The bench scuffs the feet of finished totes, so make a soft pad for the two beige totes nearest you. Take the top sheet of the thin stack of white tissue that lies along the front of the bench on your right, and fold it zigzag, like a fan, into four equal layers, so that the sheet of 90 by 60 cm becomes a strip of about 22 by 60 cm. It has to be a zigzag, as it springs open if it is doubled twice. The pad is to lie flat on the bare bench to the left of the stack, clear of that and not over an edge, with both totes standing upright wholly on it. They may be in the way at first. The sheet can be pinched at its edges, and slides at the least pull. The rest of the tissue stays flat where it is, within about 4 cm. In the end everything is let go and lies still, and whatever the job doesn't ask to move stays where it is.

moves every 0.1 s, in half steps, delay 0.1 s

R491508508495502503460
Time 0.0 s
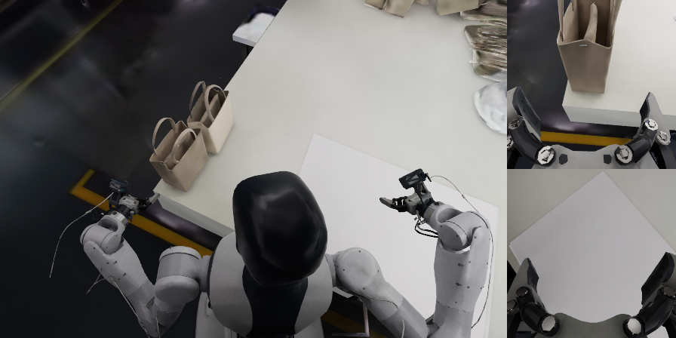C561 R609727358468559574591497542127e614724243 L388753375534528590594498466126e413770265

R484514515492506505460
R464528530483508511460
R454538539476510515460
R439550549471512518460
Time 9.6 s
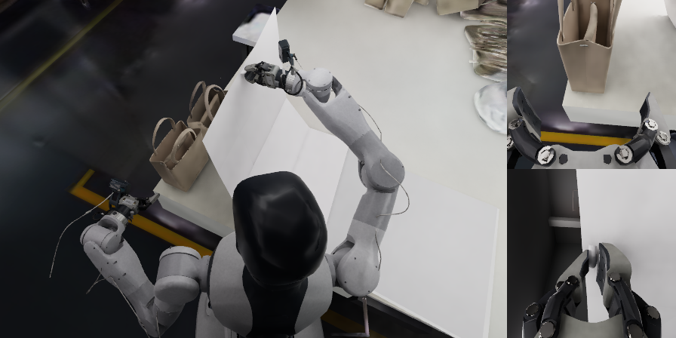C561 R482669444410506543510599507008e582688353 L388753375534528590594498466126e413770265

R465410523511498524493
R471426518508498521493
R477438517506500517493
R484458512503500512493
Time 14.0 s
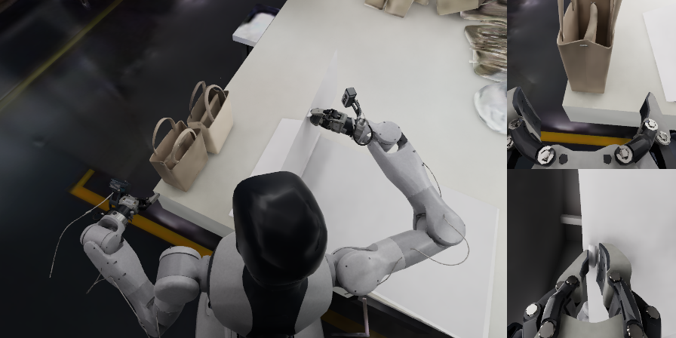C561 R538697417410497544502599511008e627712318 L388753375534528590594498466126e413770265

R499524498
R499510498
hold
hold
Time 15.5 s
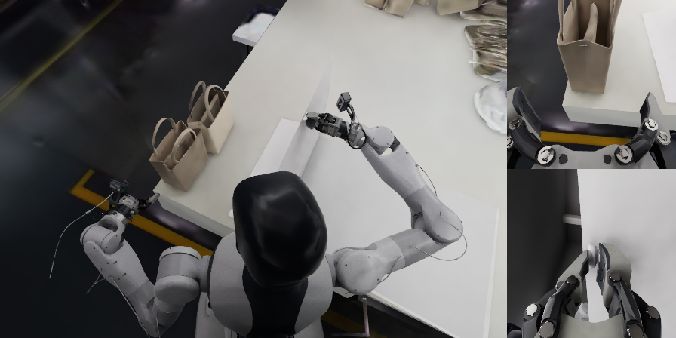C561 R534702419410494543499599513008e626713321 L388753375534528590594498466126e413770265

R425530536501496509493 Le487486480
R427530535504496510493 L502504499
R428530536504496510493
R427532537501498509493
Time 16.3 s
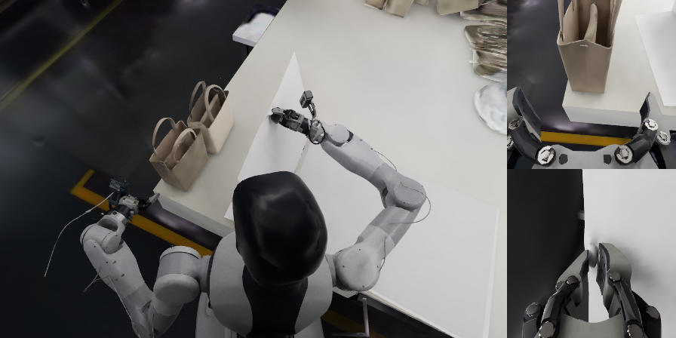C561 R505712433410480538486598517008e608715345 L388753375534528590594498466126e410767261

R431536537502498506493
R433536536502498506493
R436548534502498506493 Le483480477
R438554533 Le482478476
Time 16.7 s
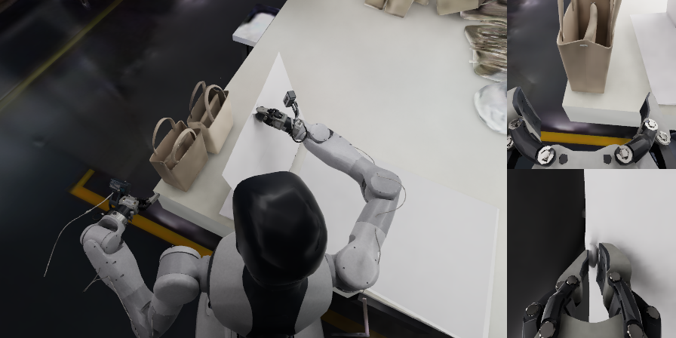C561 R491719440410476536482596519008e594720354 L387752375534527590594498466126e409766260

R446570530 L502506499
R452576526
R464586521498504501493
R470590517 Le485482481
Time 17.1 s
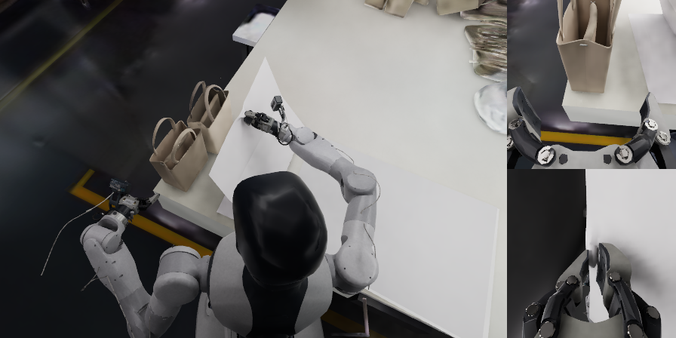C561 R480733445410474536480596520008e579728359 L388753375534528590594498465126e407764258

R483598511498504497493 Le482478479
R494602506496504493493 L499504498
R516596495496506493493
R530590483496506493493
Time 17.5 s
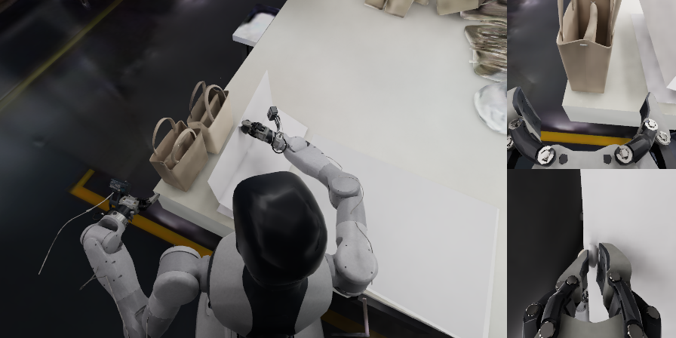C561 R477751447411477539483597519008e572737359 L388753375534528590594498466126e405762256

R552576474496506493493 L499486510497500502460
R565562468496508493493e575522473 L500476519492500503460e449462495
R572554464493506493493e584514468 L505452535488504508460e420442513
R569546463488506493493 L506440546482506509470
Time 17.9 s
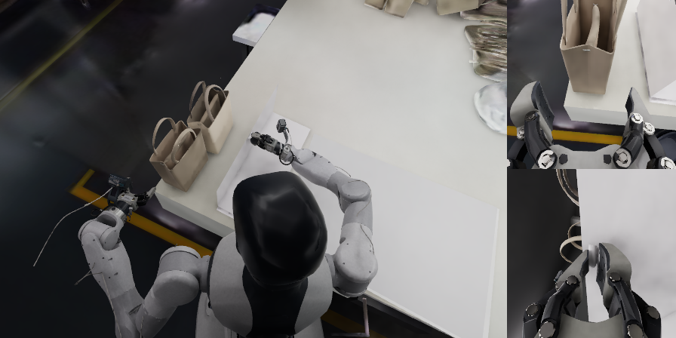C561 R488766442412484544490598517008e582741355 L387749378533532589594497466088e398757257

R566552465489506490493 L507422562480506513482
R562558463490504488493 L505414575476504515493
R559566467488504484493 L510416586475506516500
R556570469484504482493 L510424593474506514500
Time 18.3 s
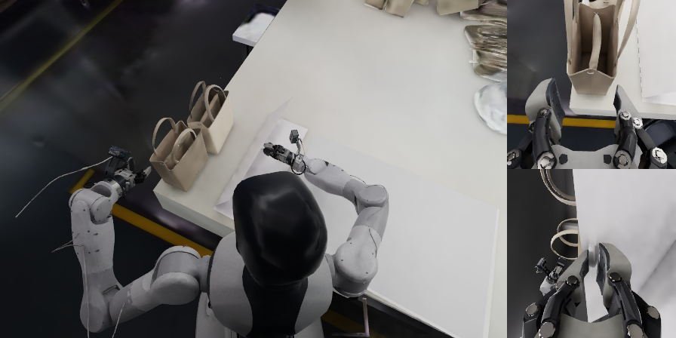C561 R502778435413495549499600510008e596740349 L389733391533549581593498463064e378736270

R549574473483504480493 L511442600474504514500
R546576475483504480493 L511454602475502516500
R539580480483504480493 L505474594475500516500
R534580483482502479493 L502486584476500515500
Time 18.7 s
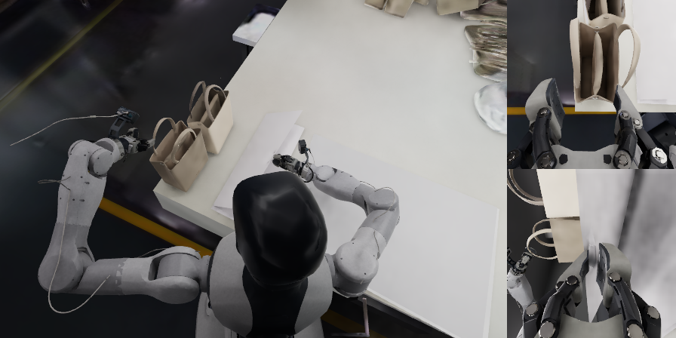C561 R513794430415514552514599497008e602739345 L394720411532565569591498459064e370696290

R525572487486500483493 L502496570480500513500
R520560490490500488493e498518494 L503494560486500511500
R512548492492502491493e498518494 L502494544492500505500
R507532496494502494493 L503496534495500503500
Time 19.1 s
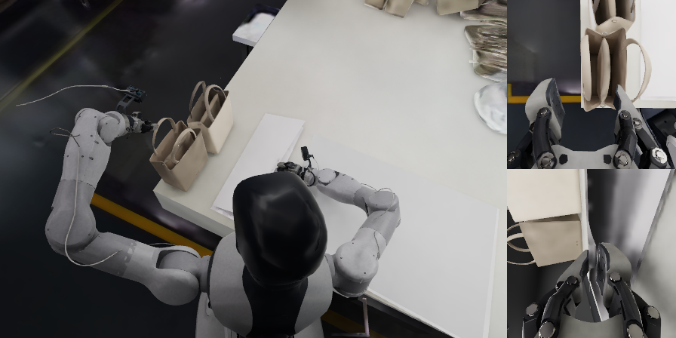C561 R517808427418528550525596487008e603740344 L395718423528575560591500458064e380674307

R504514500 L500498519
R500504500 L503500508
L502502503
L502502503
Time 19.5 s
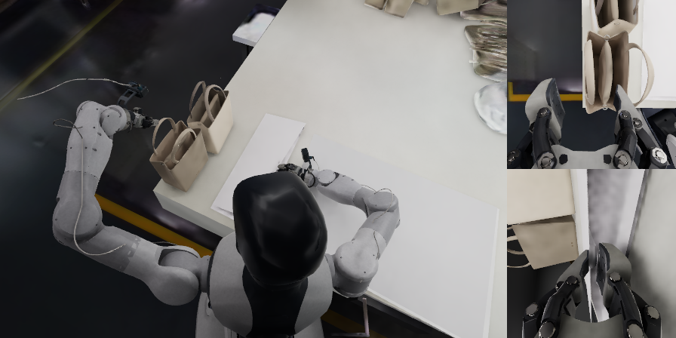C561 R518810427419531550527595485008e603741344 L395717426527577558591500458064e382672311

L502502503
L502502503
hold
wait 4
R500500500500500500519 L503514508
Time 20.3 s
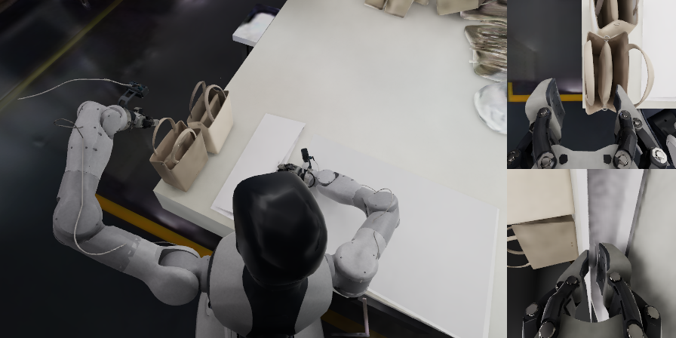C561 R518810427419531550527595485008e603741344 L395717427527576559591500458064e383672312

R500500500500500500519 L506528513
R513498494500500500514 L507548519498502501500
R527494487 L511560524498504501500
R550484475 L510560522
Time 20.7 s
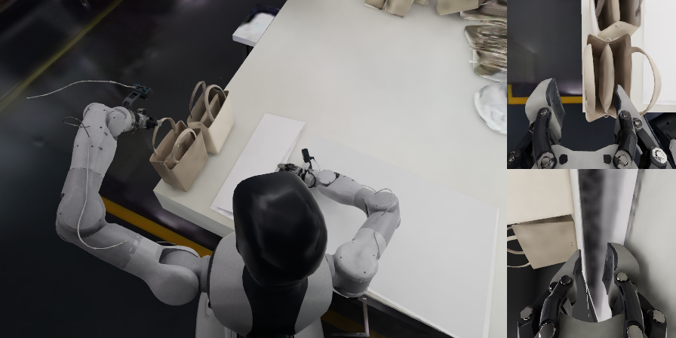C561 R520810426419531550527595485026e604740342 L397724430527576559591500458064e383673314

R563474469 L506554520497504499500
R573450465498500497500 L505540516
R573428465494500490500 L502530511
R567408471495500489500 L502512506500500500460
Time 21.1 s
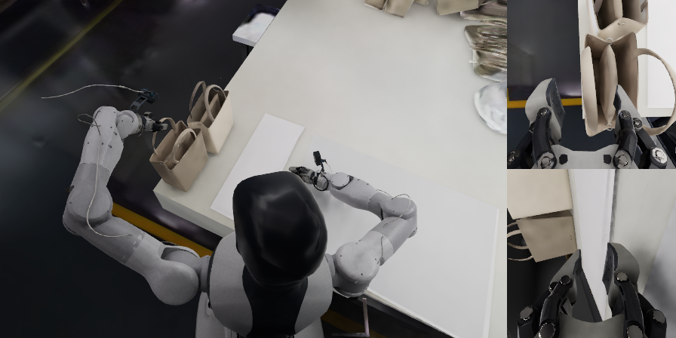C561 R534805419420535549531594482026e615734334 L398733434529577557590500455064e385675320

R558402472497498488500 L499504503500500500460
R550412475497498488500 L498486501501500502460
R544420479498500489500 L498474501501500502468
R534434486500500493500 L497454495502500499480
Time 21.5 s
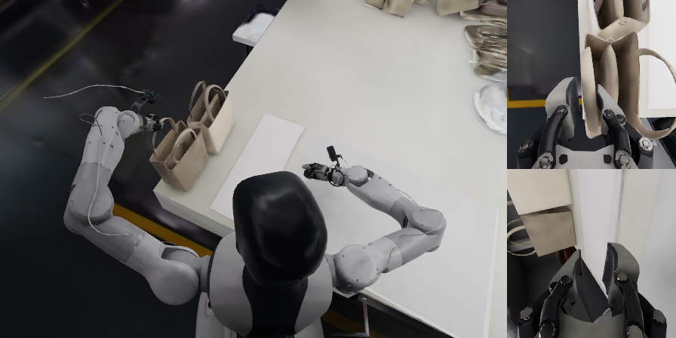C561 R546789413424546547540589478026e625724321 L398734434528577557590500455017e385675320

R527442490501500494500 L494440490502500499485
R521458492 L495452496503500498486
R514466496501500497500 L499476503503500498486
R505482497 L498492501
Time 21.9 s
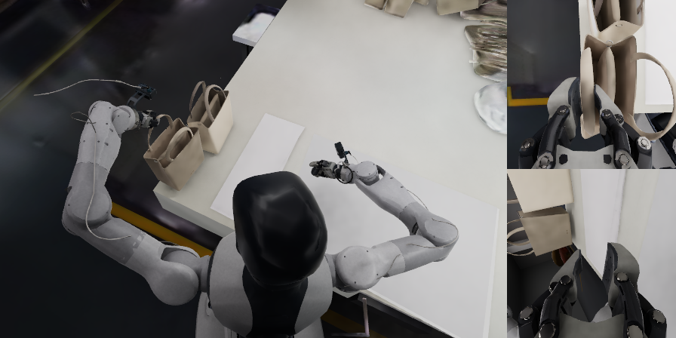C561 R552780411427550546544587476026e628722314 L398727433528577557589500455015e385674319

R500488500 L498494501
R500494500 L498494501
R500496500 L499494503
R500496500 L499494503
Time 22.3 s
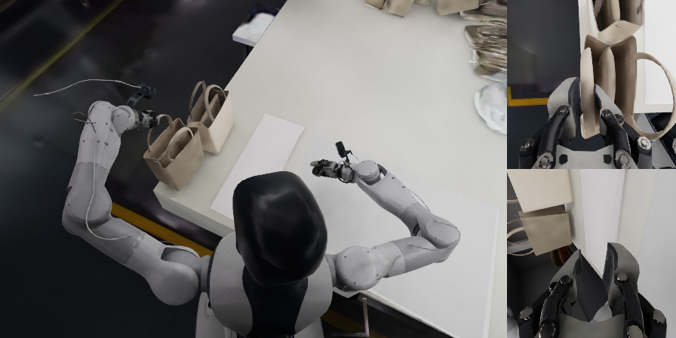C561 R552779411427550546544586476026e629721313 L398726433529577557589500455015e385674319

R500496500
R498496501
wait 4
L513500491
L528500484
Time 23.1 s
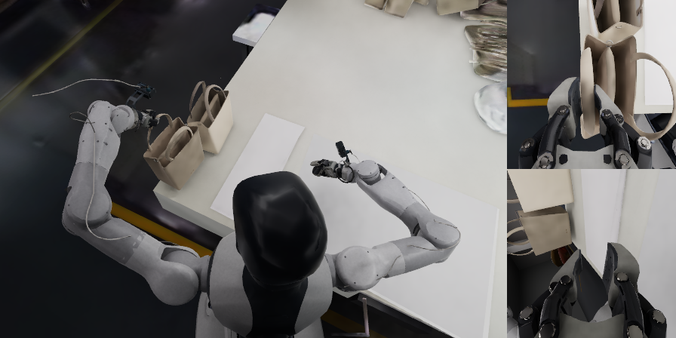C561 R552779411427550546544587477026e629721313 L398726433529577557590500455015e385673318

L555498472500500500490
L573498463
L595498451499500498490
L607500444
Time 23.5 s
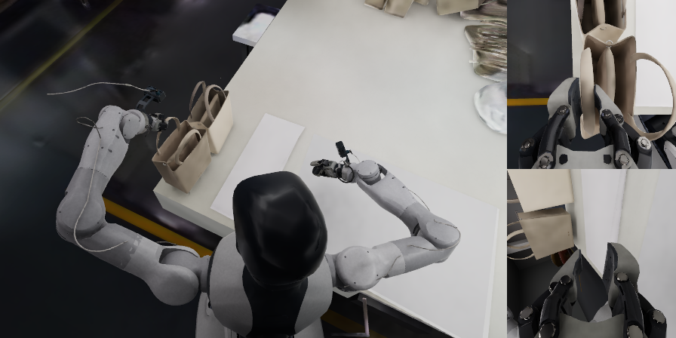C561 R552779411427550546544587477026e629721313 L409725427528577558590499457015e383672313

L615498443499502498490
L619496448
L620496457500500500490
L621498463
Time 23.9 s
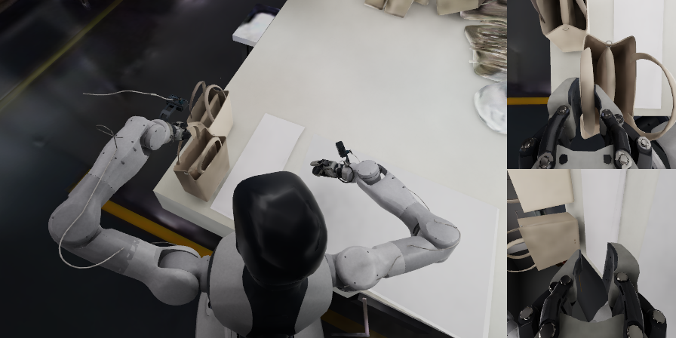C561 R552779411427550546544587477026e629721313 L431725417528577558591497459015e383670309

L622500467500502500490
L618500472
L605504475
L596504479498502501490
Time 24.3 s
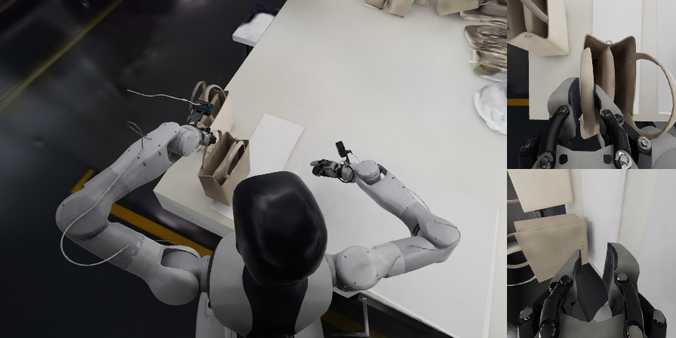C561 R552779411427550546544587477026e629721313 L455724412528576558592496460015e389664313

L575508483
L562512486
L537528491
L522540493
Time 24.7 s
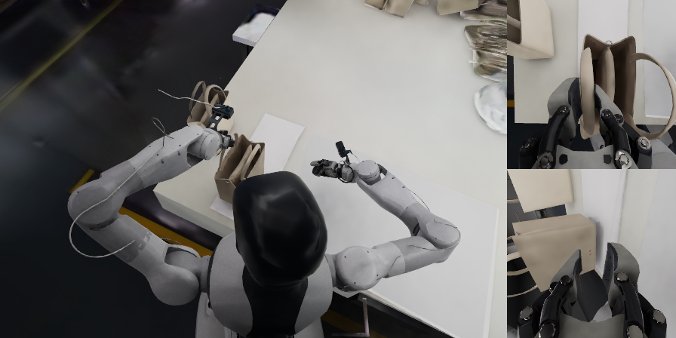C561 R552779411427550546544587477026e629721313 L469726409528576558592496460015e395661319

L506540494
L501534494
L499520498
L499510498
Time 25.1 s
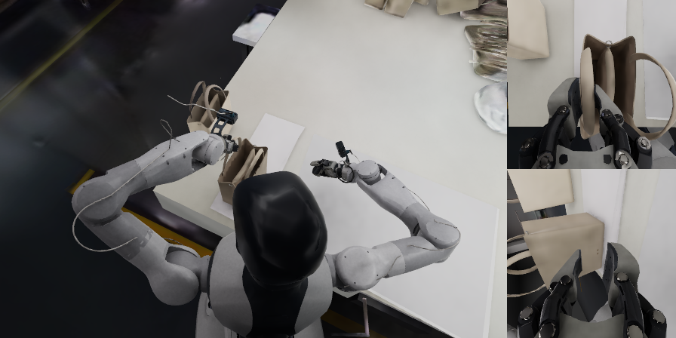C561 R552779411427550546544587477026e629721313 L471732409529576558592496460014e396662322

L499506498
L499506498
L499506498
L499506498
L499504498
L499504498
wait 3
L499502498500498500540
L499502498500498500540
L502500499500500500540
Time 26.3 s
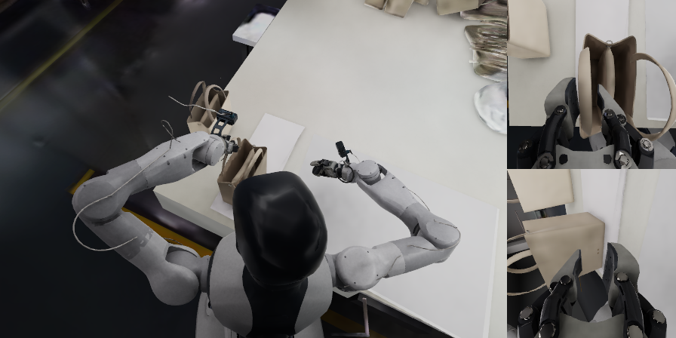C561 R552779411427550546544587477026e629721313 L471732409528577558592497461032e396662322

L501498502500500500521
L500498500500500500508
hold
hold
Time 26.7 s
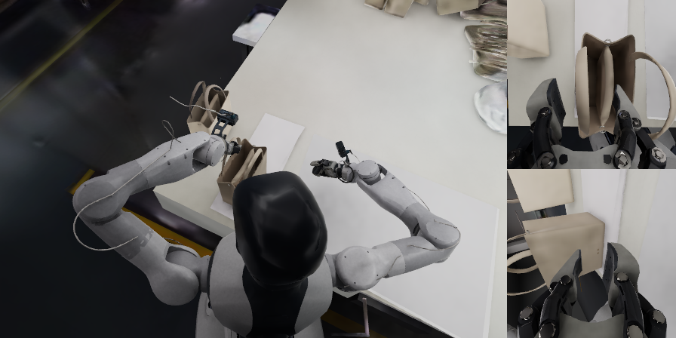C561 R552779411427550546544587477026e629721313 L471733408528577558592497460062e396662322

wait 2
L497484495
L492468488
L489440479
L486420471
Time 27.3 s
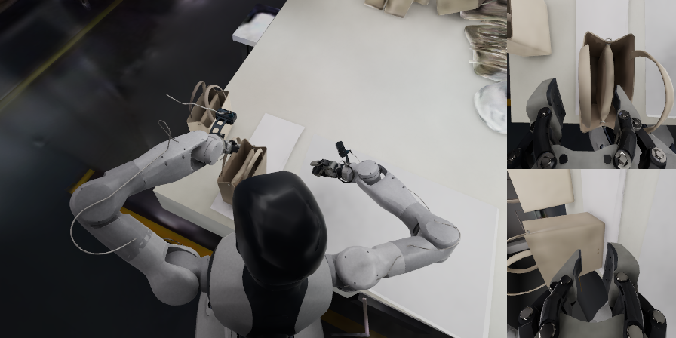C561 R552779411427550546544587477026e629721313 L469729406527577557592497461063e395662319

L465426513510500496540
L446446556516498495540
L428480588516494495540
L429500600517494494530
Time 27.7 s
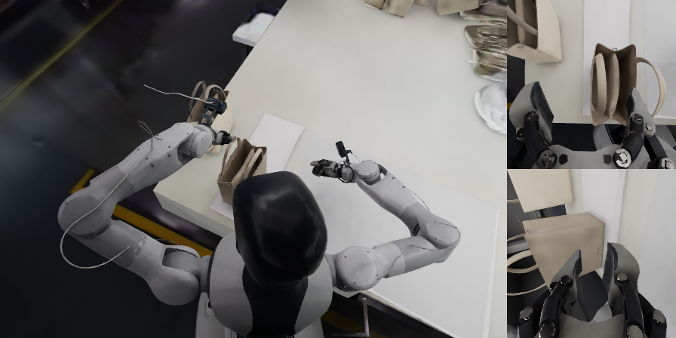C561 R552779411427550546544587477026e629721313 L462716412529572563592498460101e391662314

L427512606515494493518
L429512605515494493506
L431512608517494494500
L436516607518496495500
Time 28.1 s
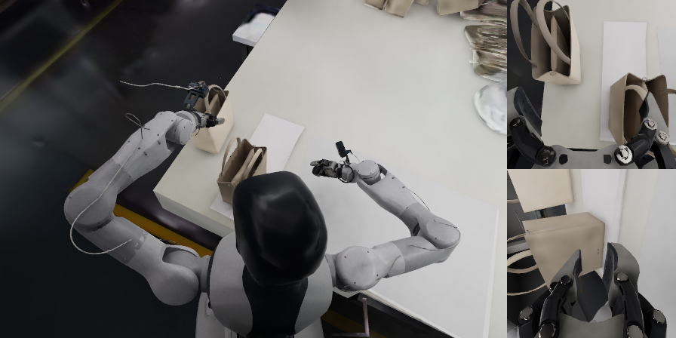C561 R552779411427550546544587477026e629721313 L448716433530562573593498463125e390668320

L442520610514494496500
L451520612511494495500
L470518605511498498500
L479518594509498499500
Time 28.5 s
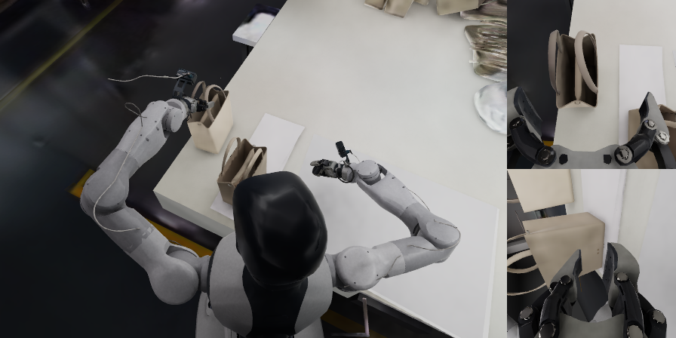C561 R552779411427550546544587477026e629721313 L437719456530553580594499465125e395674331

L487516577508498497500
L491514565508498497500
L494510546
L497508533502498499500
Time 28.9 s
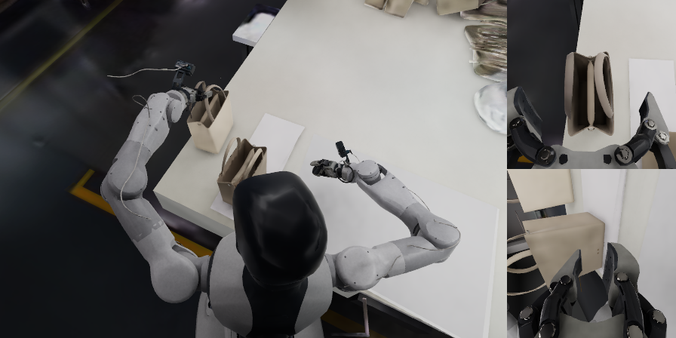C561 R552779411427550546544587477026e629721313 L435722470530548583594500466125e402680341

L498502515
L502502503
hold
hold
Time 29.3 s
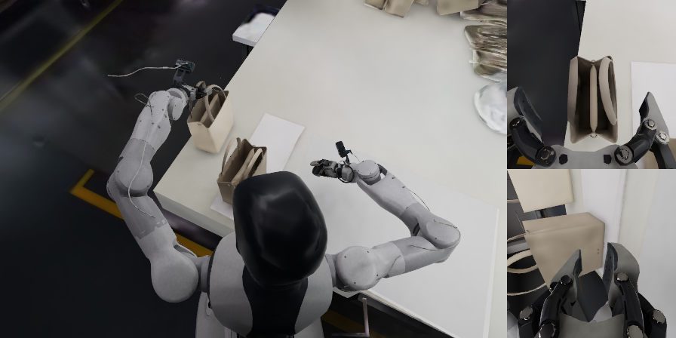C561 R552779411427550546544587477026e629721313 L434722473529547583594500467125e405682344

L506512510
L507524519
L512540530
L513548539
L515550538500502500500
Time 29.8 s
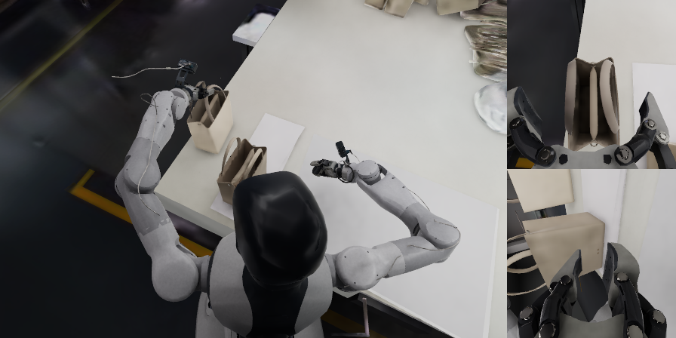C561 R552779411427550546544587477026e629721313 L436727478529547583594500467125e409687348

L511544536
L503530527
L502522518
L499510510500500500460
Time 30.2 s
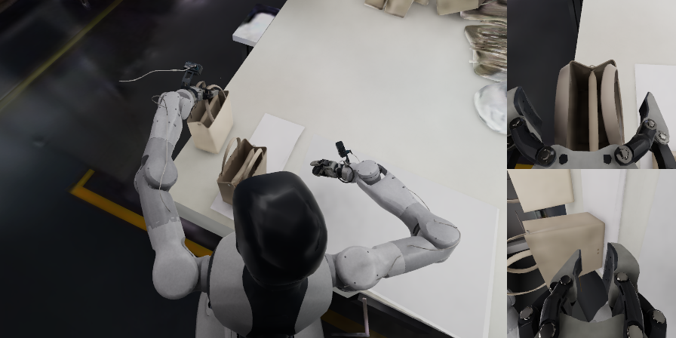C561 R552779411427550546544587477026e629721313 L438735484530547583594500466125e418696353

L500504504500500500460
L500500500502500499460e506492501
L502500499500500500460
L501506497499502506460
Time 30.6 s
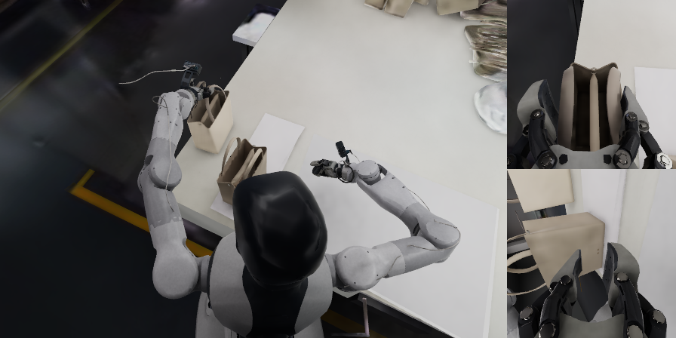C561 R552779411427550546544587477026e629721313 L438735485531546583594498466080e420697354

L500506500499500503460
L497506499500500500460
L497506499500500500460
L497494499
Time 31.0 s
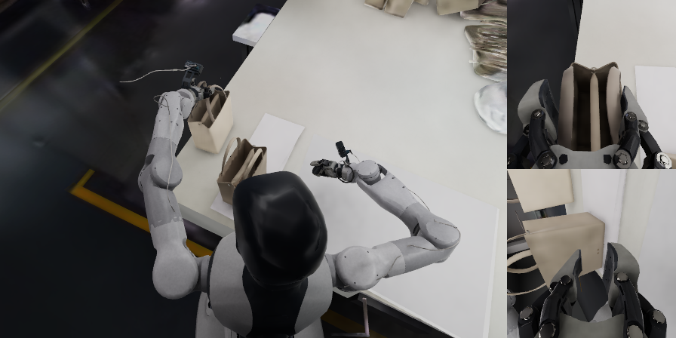C561 R552779411427550546544587477026e629721313 L439735485531546583594500465079e420696354

L497482499
L499460498
L498438501
L499446506
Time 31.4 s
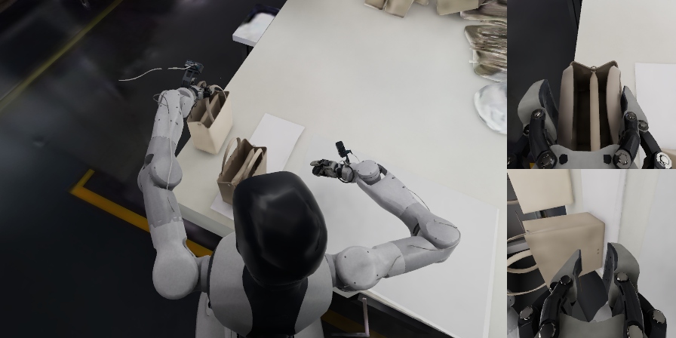C561 R552779411427550546544587477026e629721313 L439733484530549582594500465079e420695354

L497468507
L502486503
L504488502
L504486502
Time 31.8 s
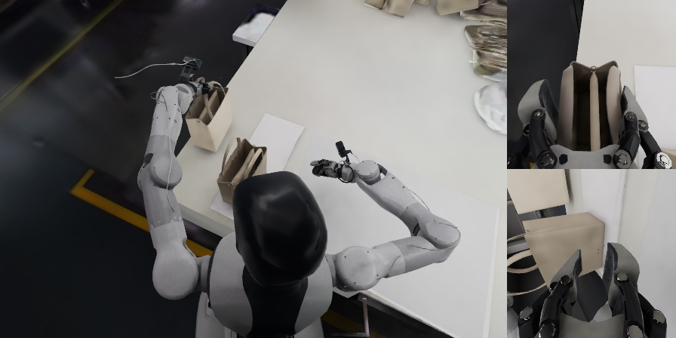C561 R552779411427550546544587477026e629721313 L438729485530548582594500465079e421694354

L501488502
L500494500
hold
hold
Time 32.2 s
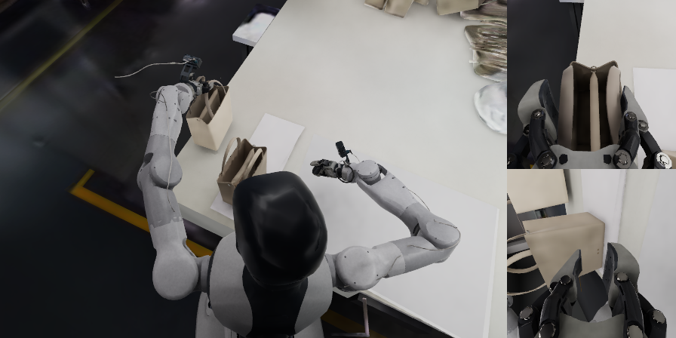C561 R552779411427550546544587477026e629721313 L439728485531547583594500465079e421693354

L518498498
L534498497
L569498494500504500490
L594498492
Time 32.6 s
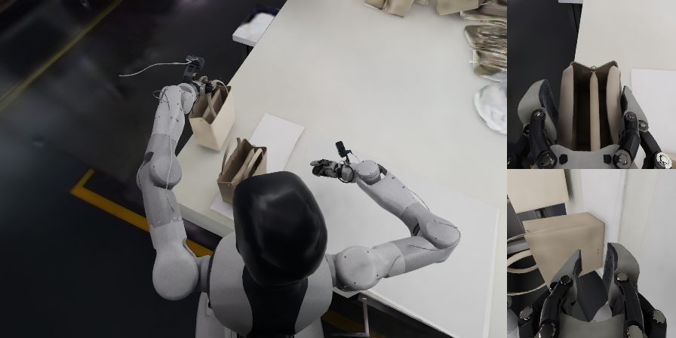C561 R552779411427550546544587477026e629721313 L443727485530547583594500466079e422691354

L626498489498508501490
L636498487497508499490
L637496484500506500490
L635498478500506500490
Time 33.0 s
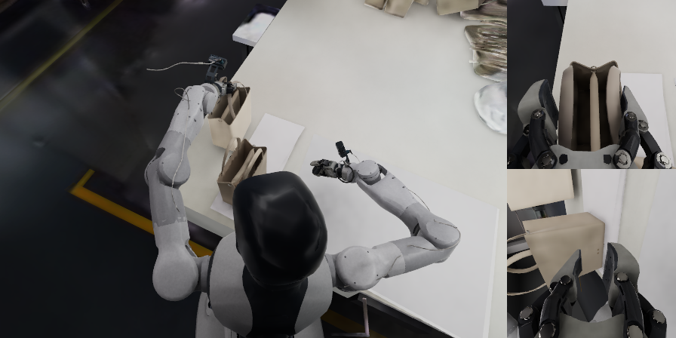C561 R552779411427550546544587477026e629721313 L466727483532547582593500463079e429688355

L634498469500508500490
L634498464500508500490
L620498461
L611498458500504500490
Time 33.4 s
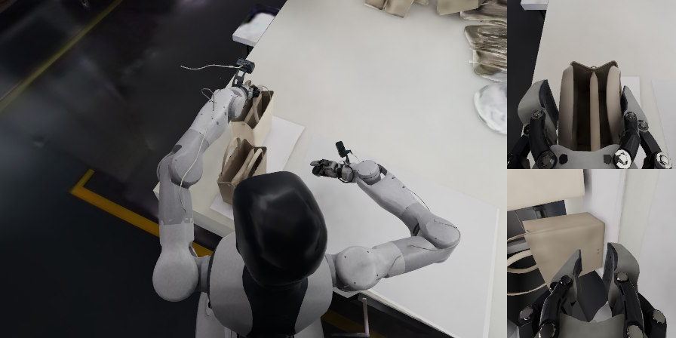C561 R552779411427550546544587477026e629721313 L493727477535547581592500460079e438686355

L591500461500504500490
L578502467502506499490
L551518479e528494496
L532532487e523502499
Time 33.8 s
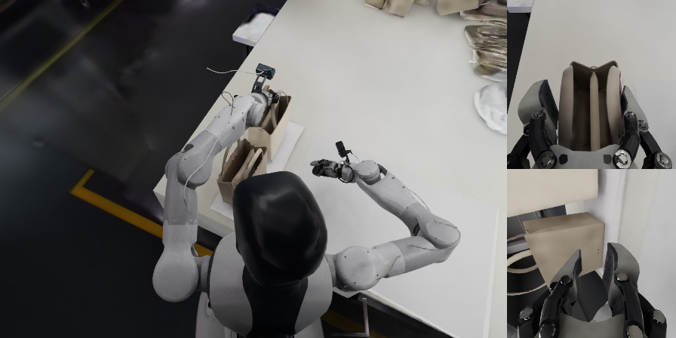C561 R552779411427550546544587477026e629721313 L510727470538546580591499458079e444684354

L510538494
L501534497
L497522499
L498510501
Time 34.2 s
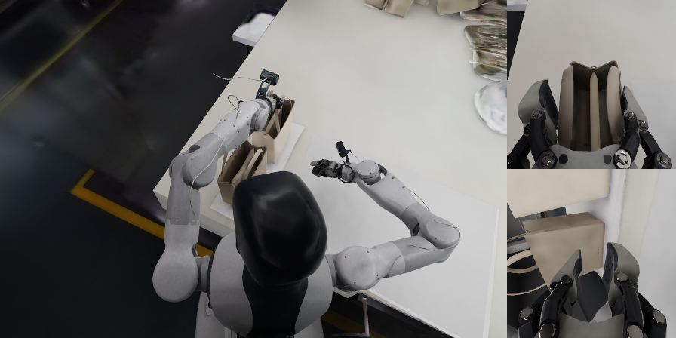C561 R552779411427550546544587477026e629721313 L513733469538546580590500457079e446685354

L500508500
L499508498
L499508498
L499508498
L499506498
L499506498
L499506498
L501506497
L500504500
L500504500
L499504498
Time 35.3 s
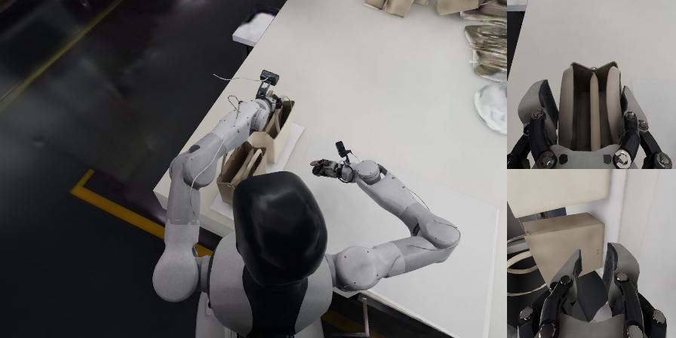C561 R552779411427550546544587477026e629721313 L513733469538546580590500457079e446685354

hold
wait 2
L502502499498500501540
L502502499498500501540
L500500500499500498540
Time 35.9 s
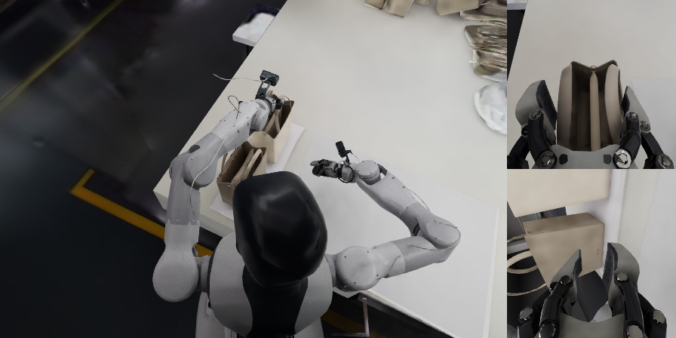C561 R552779411427550546544587477026e629721313 L512734469537547580591500457094e447685354

L501494502501500497520
L501496502502500499506
L501496502
hold
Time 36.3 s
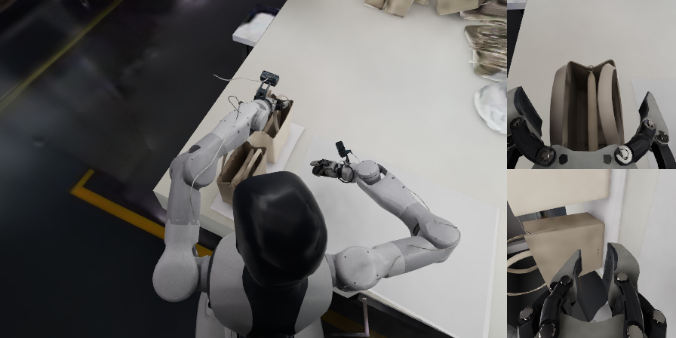C561 R552779411427550546544587477026e629721313 L513734469538547580590500457124e446685354

hold
L496484493
L490470485
L483442470
L481426460
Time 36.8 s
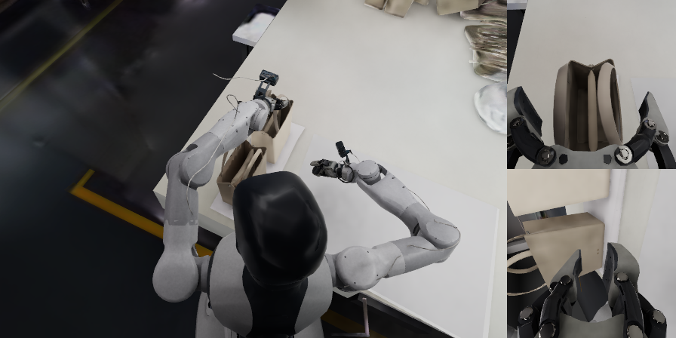C561 R552779411427550546544587477026e629721313 L511730466537547580591500458124e443681353

L453420464
L424428470
L390452492
L380474505
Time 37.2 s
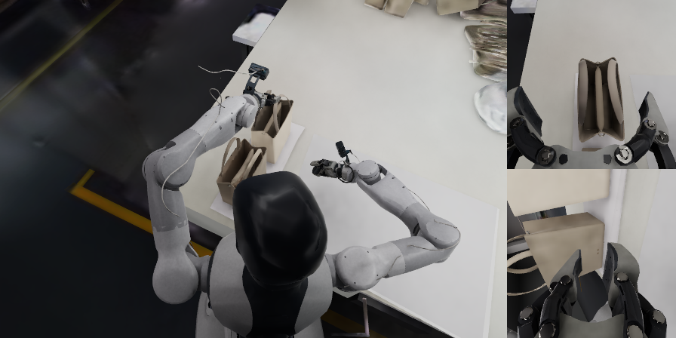C561 R552779411427550546544587477026e629721313 L500716460538546580590500457124e431670347

L373488512
L377486512
L390486511
L402490510
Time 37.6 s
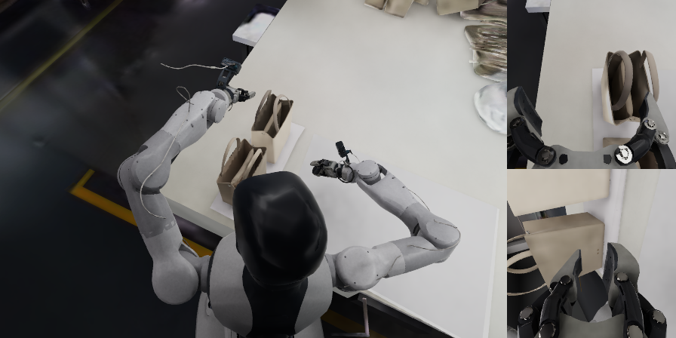C561 R552779411427550546544587477026e629721313 L476712462538547580590500457124e418668342

L421490510
L428488510
L450490508e475512495
L463494505e481510496
